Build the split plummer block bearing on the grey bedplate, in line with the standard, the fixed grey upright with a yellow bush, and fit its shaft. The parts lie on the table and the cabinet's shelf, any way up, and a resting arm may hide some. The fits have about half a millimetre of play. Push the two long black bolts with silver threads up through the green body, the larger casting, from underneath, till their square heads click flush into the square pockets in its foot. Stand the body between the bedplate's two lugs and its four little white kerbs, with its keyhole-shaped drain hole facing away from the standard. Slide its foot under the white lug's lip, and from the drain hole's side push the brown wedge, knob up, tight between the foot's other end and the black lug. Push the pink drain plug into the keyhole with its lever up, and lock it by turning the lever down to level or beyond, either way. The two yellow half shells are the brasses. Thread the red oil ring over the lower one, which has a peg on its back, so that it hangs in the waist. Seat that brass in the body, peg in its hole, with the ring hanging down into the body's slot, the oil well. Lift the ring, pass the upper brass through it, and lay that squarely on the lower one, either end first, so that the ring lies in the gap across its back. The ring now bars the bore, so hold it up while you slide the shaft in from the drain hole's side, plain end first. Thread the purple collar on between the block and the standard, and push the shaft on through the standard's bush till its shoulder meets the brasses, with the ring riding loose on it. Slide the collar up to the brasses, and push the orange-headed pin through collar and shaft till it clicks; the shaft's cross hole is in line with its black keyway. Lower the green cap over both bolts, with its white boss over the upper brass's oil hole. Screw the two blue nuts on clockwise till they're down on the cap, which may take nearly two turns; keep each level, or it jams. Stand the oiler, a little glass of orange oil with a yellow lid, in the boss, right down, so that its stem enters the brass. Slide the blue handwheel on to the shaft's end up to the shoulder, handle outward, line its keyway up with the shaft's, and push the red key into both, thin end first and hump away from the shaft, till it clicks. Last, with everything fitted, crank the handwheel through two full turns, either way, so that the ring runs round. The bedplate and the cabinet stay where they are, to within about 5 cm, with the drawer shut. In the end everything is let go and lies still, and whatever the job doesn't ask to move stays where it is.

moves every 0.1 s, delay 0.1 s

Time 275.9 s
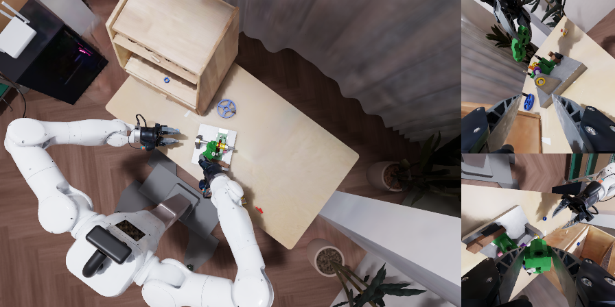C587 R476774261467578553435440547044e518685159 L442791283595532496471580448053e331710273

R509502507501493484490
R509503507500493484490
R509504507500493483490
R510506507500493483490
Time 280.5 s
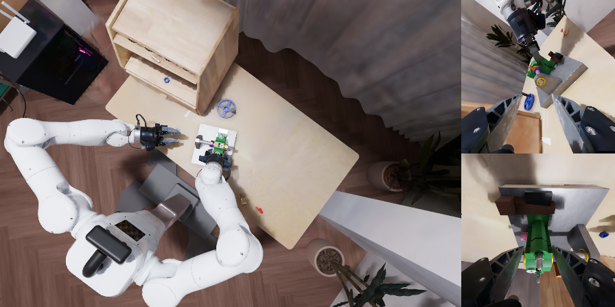C587 R488797268511586549403500522052e509683189 L442791283595532496471580447053e331710273

hold
hold
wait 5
R499490495 L498496509505503505487
R498481489 L496492519510507510487
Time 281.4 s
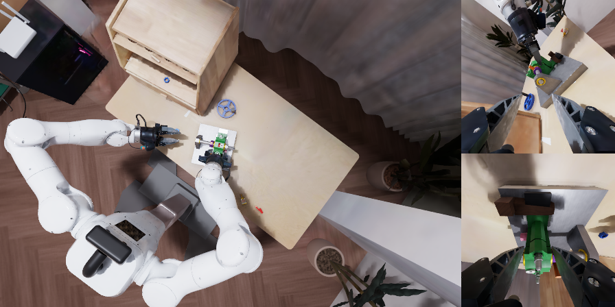C587 R487796267511586549402500522052e509682186 L441792284593536495467580450048e330709272

R504474486501501502500 L496488525512507511492
R510471485502502504500 L496488525511507511500
R508481491502502503500 L499492516507504506500
R511483492502502504500 L499492513506503504500
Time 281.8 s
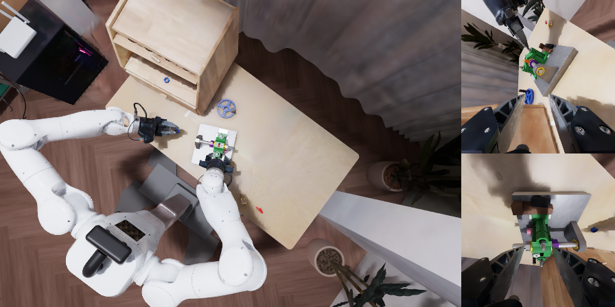C587 R490785262509586551403496524052e512676174 L439788293586551493450580466040e328704271

R517479488503503506500 L497495514507505507500
R524474488504504506500 L498492518508505507500
R525482485505503507500 L498491517508506508500
R529487484506504508500 L498491516508506508500
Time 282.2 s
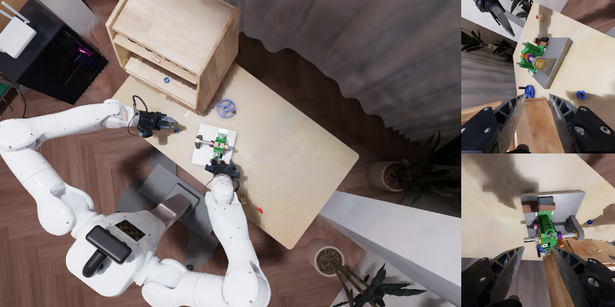C587 R498777258503583555404486526052e514676161 L438786298580560492440577477040e329702271

R530492482504505508500 L499491517509505507500
R531497484505505508500 L498492516508505507500
R532502483505505509500 L498492516508506508500
R532505481505505509500 L498492517508506508500
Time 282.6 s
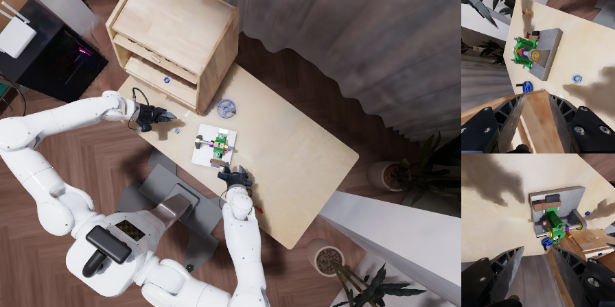C587 R509776250496579561409472530052e516681145 L436783305571570494430571490040e331699272

R532506483505505508500 L499491517508505507500
R532508482505505508500 L498491518508505508500
R532508483505505508500 L498492516508506508500
R533508482505505509500 L498492517509506507500
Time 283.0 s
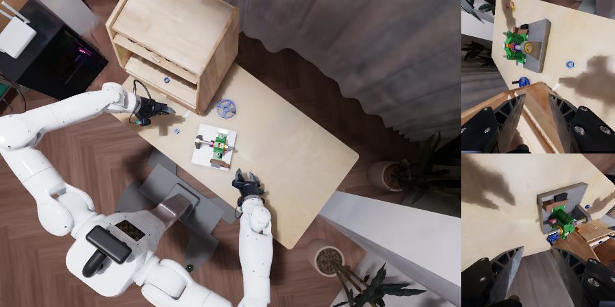C587 R523779242489573568416457532052e516689133 L435780312561579497421561505040e336694274

R533508482505505509500 L498492517508505508500
R533509482504505508500 L498491517508505508500
R520506489502503504500 L498490520510507509500
R508503495e500506496 L496489523511508511500
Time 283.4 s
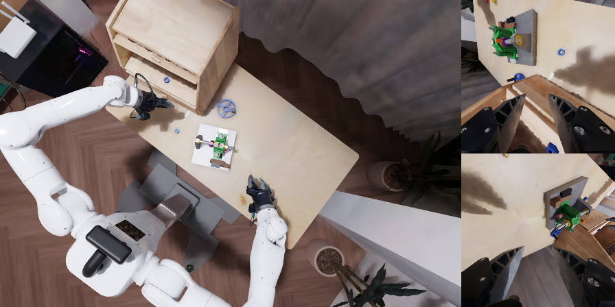C587 R533782237487568572421449534052e516694129 L433777319550587503415549520040e341690275

L496488525512508512500
L496488525512507512500
L496488524511508512500
L496488525511508512500
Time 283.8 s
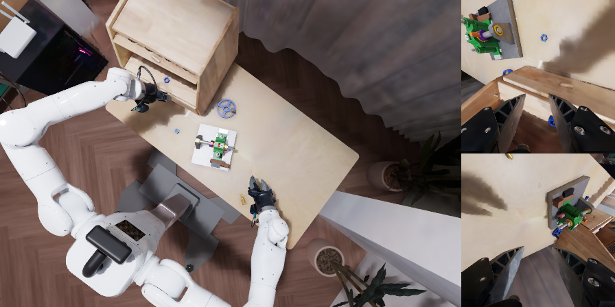C587 R533782237487568572421449534052e516695128 L431773329535593513411528536040e348685277

L496489523511507511500
L497491519509506509500
L497494515507505507500
L498496509504502504500
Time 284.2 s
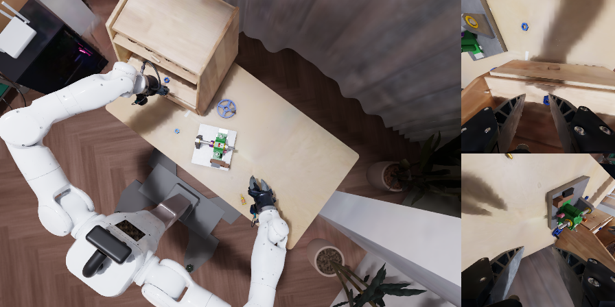C587 R533782237487568572421449534052e516695128 L429770336526594522412514545040e353682277

L499497507503502504500
L499497508504503504500
L498497508504503504500
L498497507503502504500
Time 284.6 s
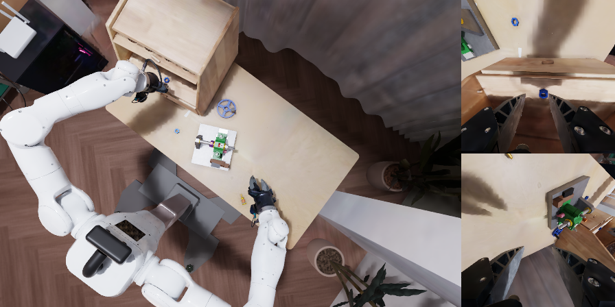C587 R533782237487568572421448534052e516695128 L428768339521594526413506549040e355681277

L499496507503502504500
L499496507504503504500
L499497506503502503500
L500499503
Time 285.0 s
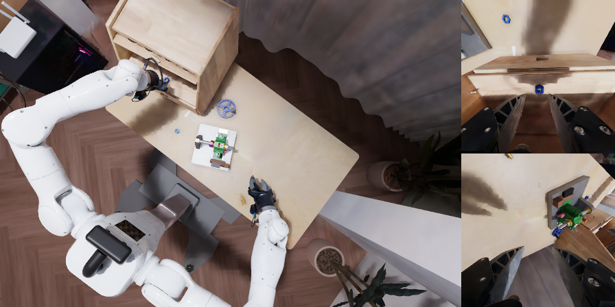C587 R533782237487568572421448534052e516695128 L428767342518594529414501551040e357680277

hold
hold
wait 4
L502509503
L503516505
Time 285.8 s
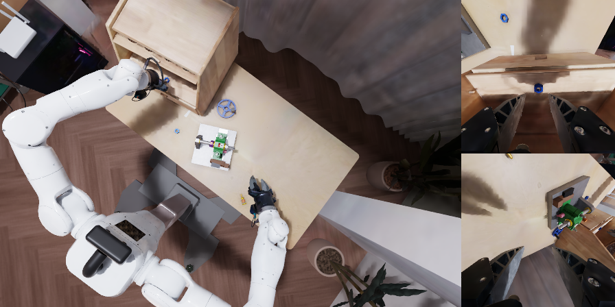C587 R533782237487568572421449534052e516695128 L428770343517594529414500551040e358681278

L503517505
L503513505
L504510504
L504507503
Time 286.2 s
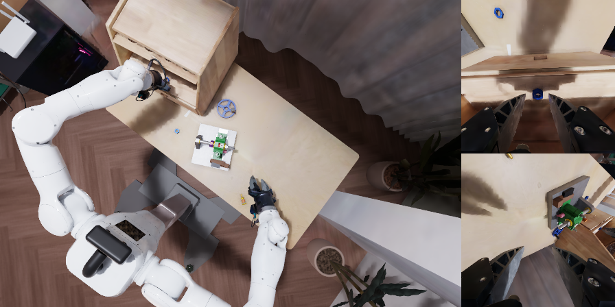C587 R533782237487568572421449534052e516695128 L429775344517594529414500551040e361683279

L503505502
L503505503
L503505503
L503505503
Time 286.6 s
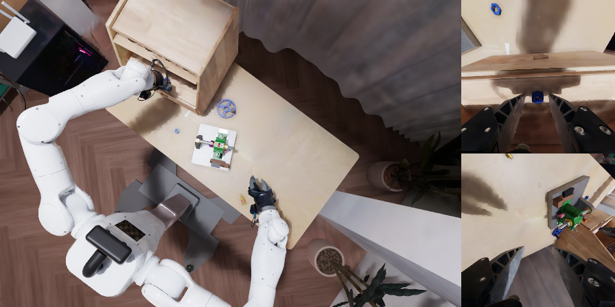C587 R533782237487568572421449534052e516695128 L429778345517594529414500551040e362685280

L503504502
L503501501
L502499500
L502499500
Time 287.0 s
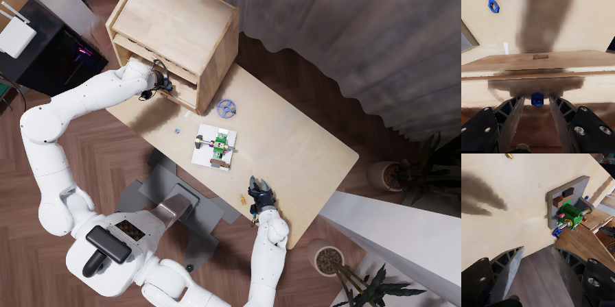C587 R533782237487568572421449534052e516695128 L430779346517594529414500551040e363686280

L502499500
L502499500
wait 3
L500500500500499500460
L500500500500499500460
L500500499500500500475
L500500500500500500479
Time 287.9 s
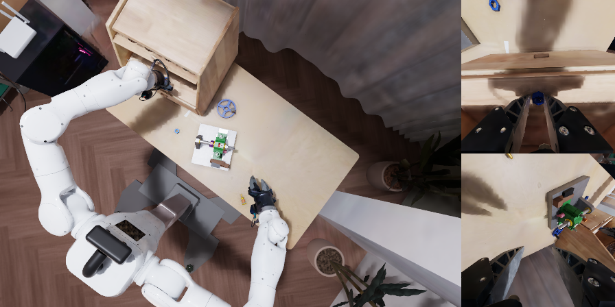C587 R533782237487568572421449534052e516695128 L430779346517594529414500551021e362685280

L500500500500500500479
L500500500500500500479
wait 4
L501491491
L502483483500501500490
L507486474500503499490
L510494468500503500490
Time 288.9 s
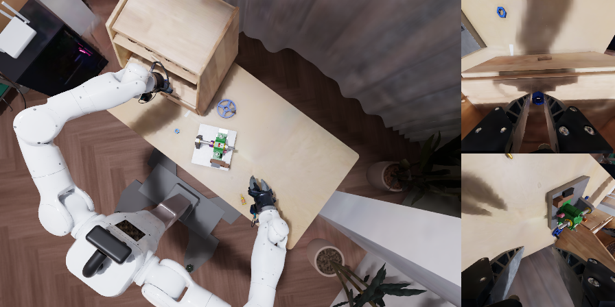C587 R533782237487568572421449534052e516695128 L432774338518594529415500553021e360682279

L511497465500503500490
L512497467500504500490
L513498467499504500490
L515498468499503500490
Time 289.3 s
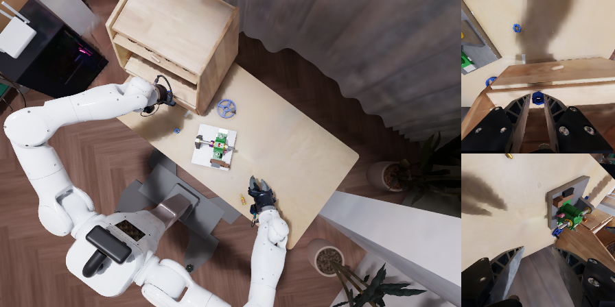C587 R533782237487568572421449534052e516695128 L437773326519594528417500556021e359679277

L520499470500504500490
L523502472500504500490
L523503473500504500490
L524505475500504500490
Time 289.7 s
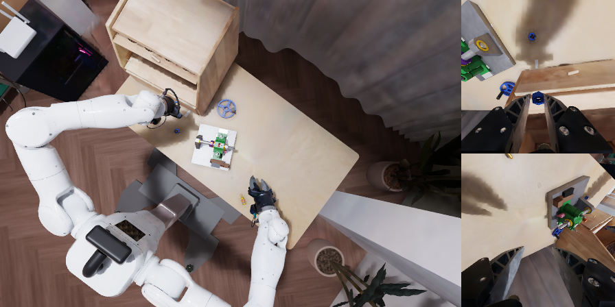C587 R533782237487568572421449534052e516695128 L447773313521594527420500561021e365677277

L527507477500504500490
L527507479500504500490
L528507481500504500490
L529507482500504500490
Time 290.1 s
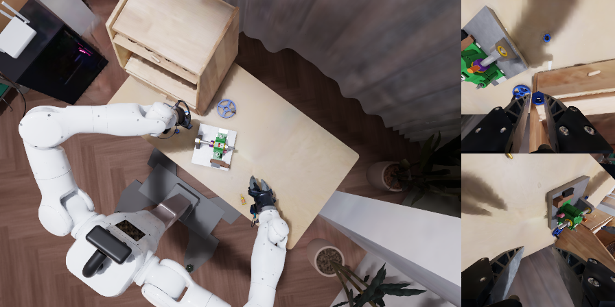C587 R533782237487568572421449534052e516695128 L458777304522594526424500565021e375678277

L528508482500504500490
L528508483500503500490
L529508483500503500490
L529508483500504500490
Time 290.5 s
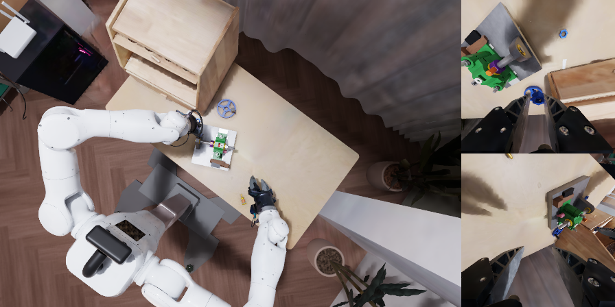C587 R533782237487568572421449534052e516695128 L469780297523594525428500569021e385679276

L529508484500504500490
L530508483500503500490
L527507484500503500490
L517504491e512509499
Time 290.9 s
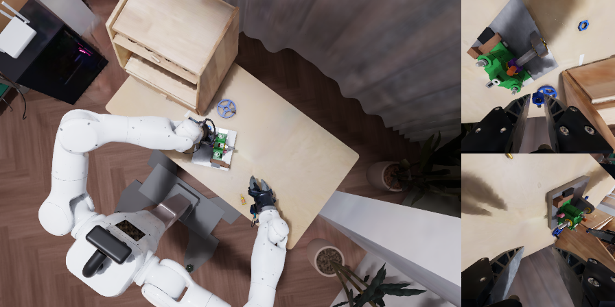C587 R533782237487568572421449534052e516695128 L481783290524594523432499573021e395683274

L513503494500501500490e509508499
L514504493500502499490
L514504492
L511503494500501500490
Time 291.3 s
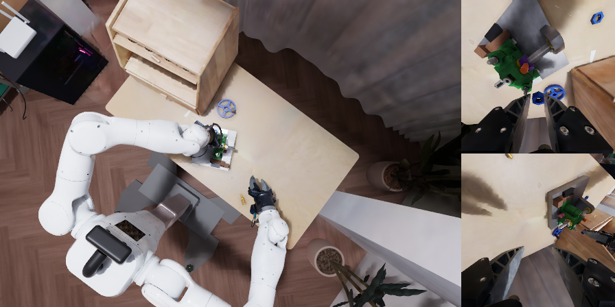C587 R533782237487568572421449534052e516695128 L485785287525594523433500574021e400685273

L510502495
L507502496
L506502496500501500490
L506501497
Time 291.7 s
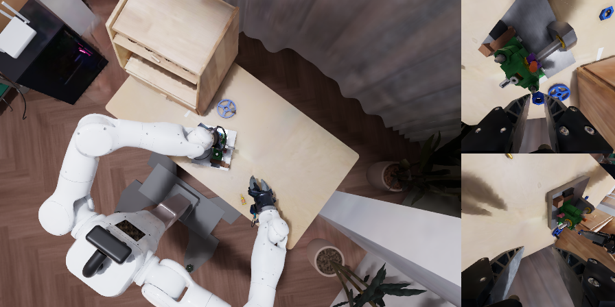C587 R533782237487568572421449534052e516695128 L489786285525594523434500575021e403686272

L506501497
L506501497500501500490
L503501498
hold
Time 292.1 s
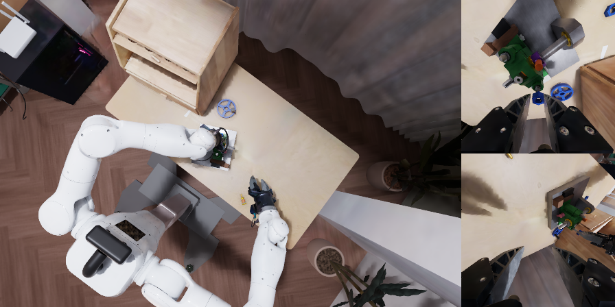C587 R533782237487568572421449534052e516695128 L491786284526594522435500576021e404687272

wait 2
L501503500499500500508
L501506500
L501506500
L500506500
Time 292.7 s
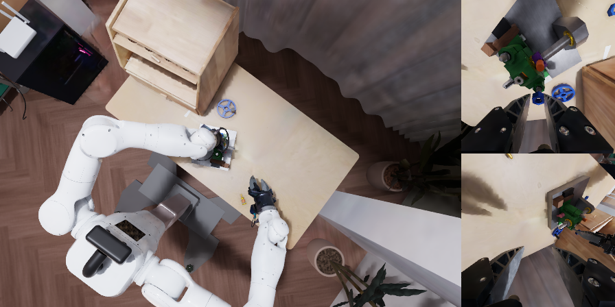C587 R533782237487568572421449534052e516695128 L491788284526594521435501576022e405688272

L500505501
L499505501
L499505501
L499505501
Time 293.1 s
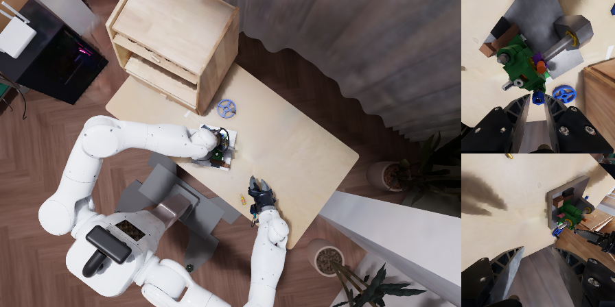C587 R533782237487568572421449534052e516695128 L491790284526594521435501576022e405689272

L500505501
L500505501
L500504500
hold
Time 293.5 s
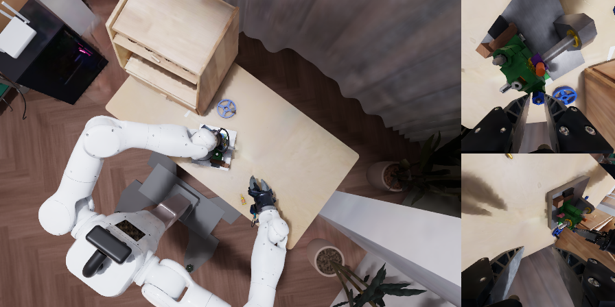C587 R533782237487568572421449534052e516695128 L491791284526594521435501576022e406690272

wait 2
L500501500500508500500
L500500500500516500500
L499500500500518500500
L499500500500518500500
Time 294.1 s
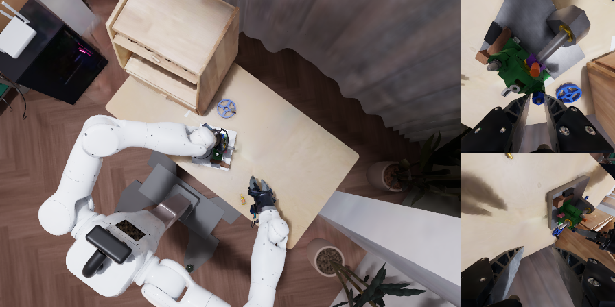C587 R533782237487568572421449534052e516695128 L491791284530594516454500589022e404690273

L499500500500518500500
L499500500500518500500
L499500500499518500500
L500500500499517500500
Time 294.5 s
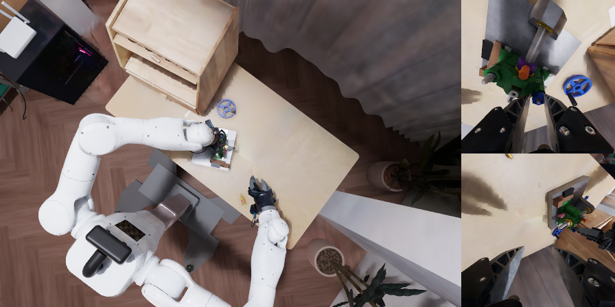C587 R533782237487568572421449534052e516695128 L491791284533594507481500598022e402689274

L500500500499517500500
L499500500499518500500
L499500500500518499500
L500500500500518499500
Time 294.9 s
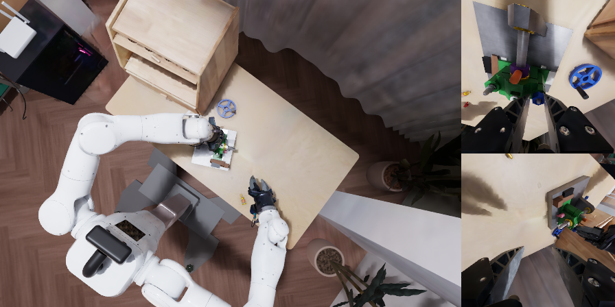C587 R533782237487568572421449534052e516695128 L491791284534594497509500600022e402690274

L500500500500518500500
L500500500500518500500
L500500500500518500500
L500500500500518500500
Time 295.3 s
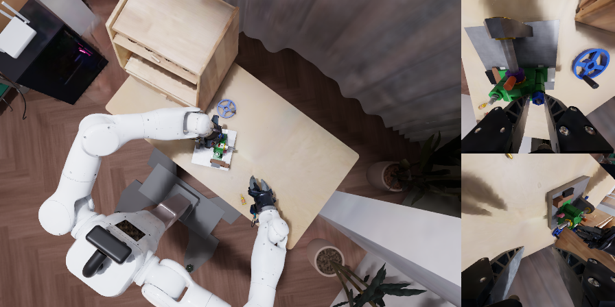C587 R533782237487568572421449534052e516695128 L491791284532594488536500593022e405690272

L500500500500518500500
L500500500500518500500
L501500500500518501500
L501500500500518501500
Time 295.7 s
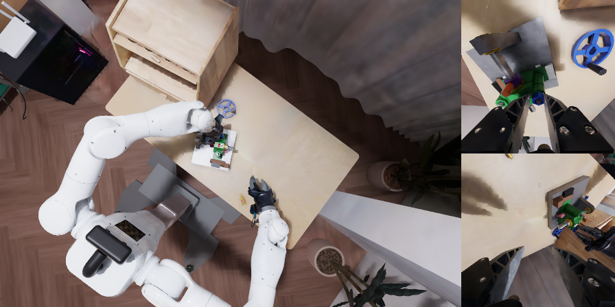C587 R533782237487568572421449534052e516695128 L491791284527594480560500580022e409692270

L501500501500518500500
L500500501499518499500
L500500501499518500500
L501500501500518500500
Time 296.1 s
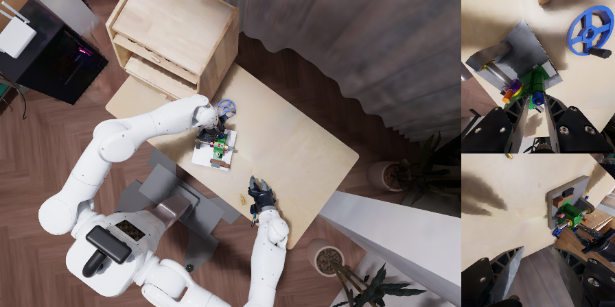C587 R533782237487568572421449534052e516695128 L491791284521594473578501562022e414697268

L501500500500518500500
L501500500500517500500
L501500501500510499500
hold
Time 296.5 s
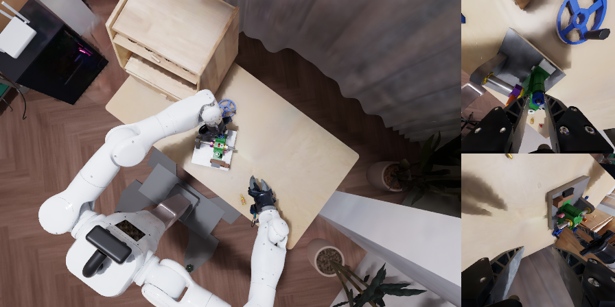C587 R533782237487568572421449534052e516695128 L491791284515594469590500543022e418703265

hold
hold
L500500500500499500517
L500500500500499500517
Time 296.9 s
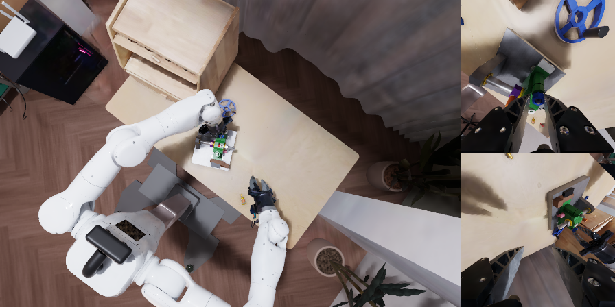C587 R533782237487568572421449534052e516695128 L491791283515594469590500543032e418704265

L500500500500500500510
hold
hold
hold
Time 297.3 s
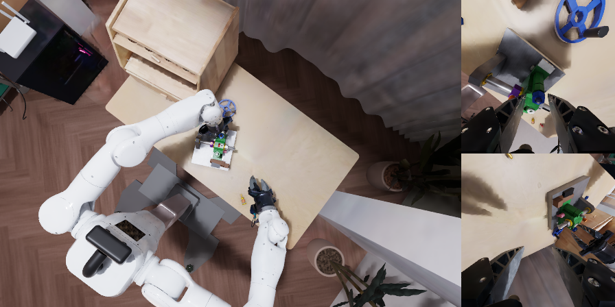C587 R533782237487568572421449534052e516695128 L491791284516594469589500546038e417702266

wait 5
L500500500500492500500
L500499500500484500500
L498499500500482501500
L499500498500483501500
L499500498500483500500
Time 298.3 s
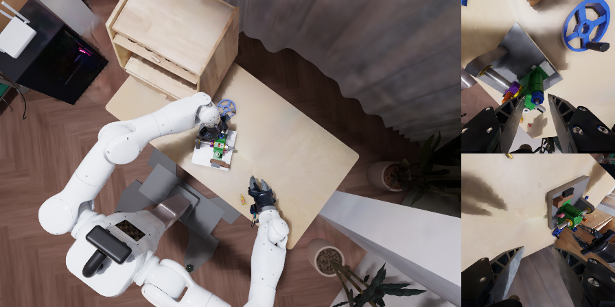C587 R533782237487568572421449534052e516695128 L491792284523594475574500567038e413696268

L499498498499483500500
L499498497499483500500
L500499498500483500500
L500499497500483500500
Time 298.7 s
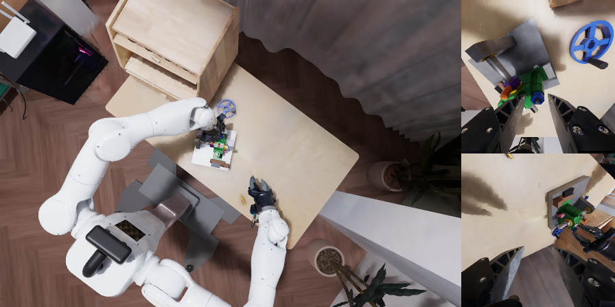C587 R533782237487568572421449534052e516695128 L491791284528594482553500585038e409691270

L500498497500482500500
L500498497499482500500
L501498498499483499500
L501498498500483499500
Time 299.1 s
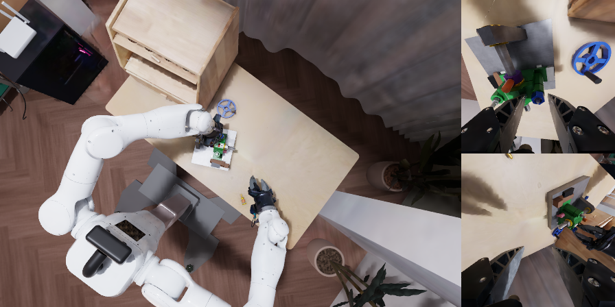C587 R533782237487568572421449534052e516695128 L491791284532594489531500595038e405689272

L500498498500483500500
L500498497499483500500
L501498498500483500500
L501499498500483500500
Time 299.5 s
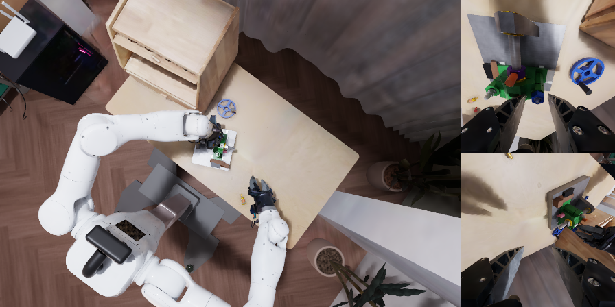C587 R533782237487568572421449534052e516695128 L491791285534594499504499600038e403688273

L501500497499483500500
L500501498499482500500
L500500498500482499500
L501500498500483499500
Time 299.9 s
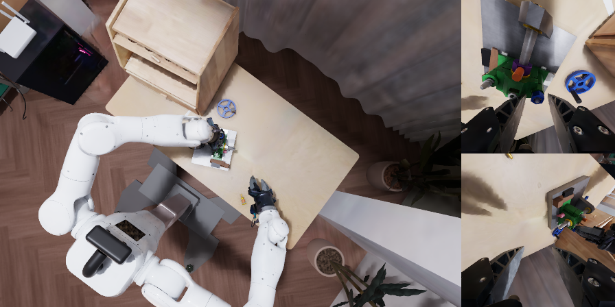C587 R533782237487568572421449534052e516695128 L491791285533594508477500597038e402689273

L501500497500483500500
L502500497500483500500
L502500496500483500500
L501500498500483500500
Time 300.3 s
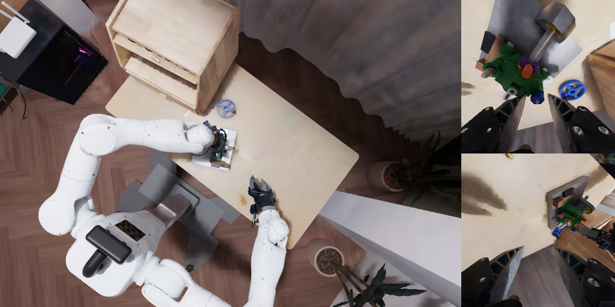C587 R533782237487568572421449534052e516695128 L491791285529594517451499587038e404689273

L502500497500483499500
L502500498500483499500
L502500497500483500500
L502500498500483500500
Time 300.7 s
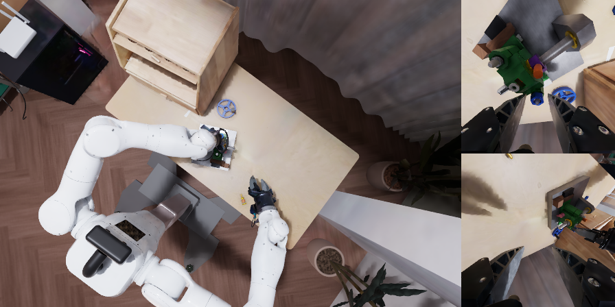C587 R533782237487568572421449534052e516695128 L490792284523594525427499569038e407691271

L503500498500483499500
L503499499500490499500
L503499499
hold
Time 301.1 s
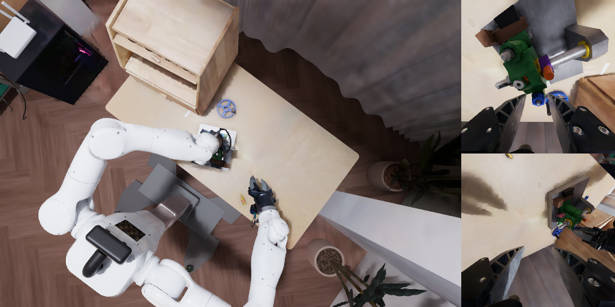C587 R533782237487568572421449534052e516695128 L491792284520594528420500560038e409692270

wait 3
L501499499500500500495
L500499500500500500495
L500500500500500500495
L500500500500500500495
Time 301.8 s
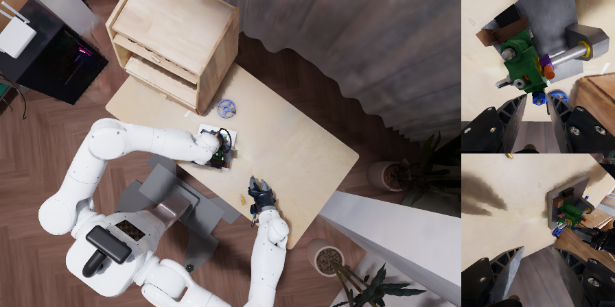C587 R533782237487568572421449534052e516695128 L491792284520594528420500560033e409692270

L500500500500500500495
L500500500500500500495
L500500500500500500495
L500500500500500500495
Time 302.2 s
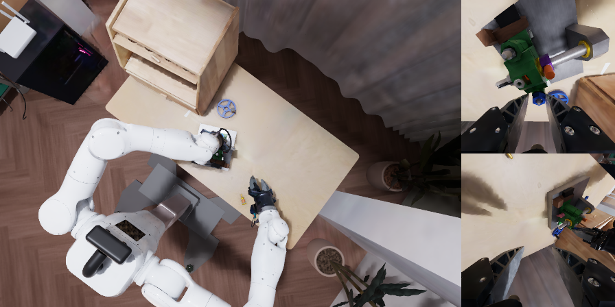C587 R533782237487568572421449534052e516695128 L491792284520594528420500560026e409692270

L500500500500500500495
L500500500500500500495
L500500500500500500495
L500500500500500500495
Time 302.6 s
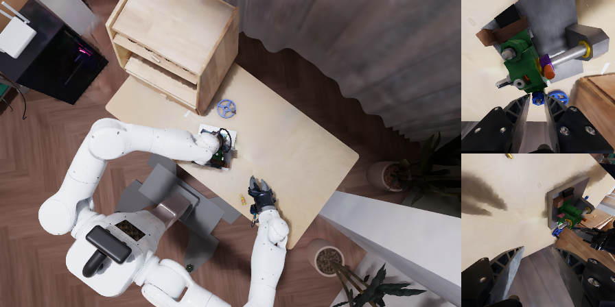C587 R533782237487568572421449534052e516695128 L491792284520594528420500560022e409692270

L500500500500500500495
L500500500500500500508
hold
hold
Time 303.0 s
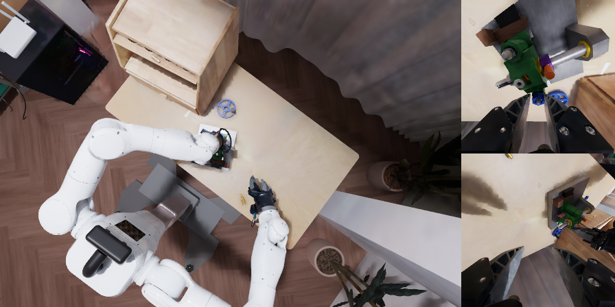C587 R533782237487568572421449534052e516695128 L491792284520594528420500560022e408692271

hold
L500500500500508500500
L500500500500516500500
L499500500499519500500
L499500500500519500500
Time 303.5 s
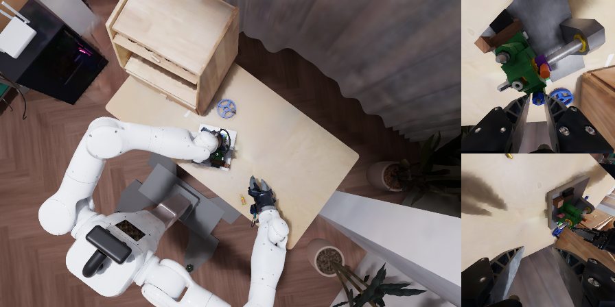C587 R533782237487568572421449534052e516695128 L491792284526594522436500576022e406691272

L499500500500518500500
L499500500500518500500
L500500500500518500500
L500500500500518500500
